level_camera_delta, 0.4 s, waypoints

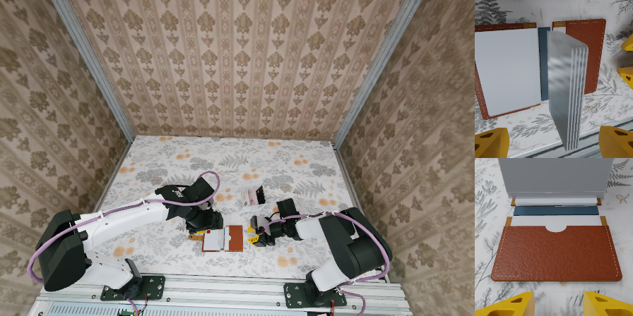R 60 812 298, -88 48 -2, -2 0 100, 30. L -84 731 293, 40 92 -1, 92 -40 2, 56. Camera 837, 1 76 65, 100 -1 0

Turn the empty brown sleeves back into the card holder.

R500500500500500500499 L521512502501502518501
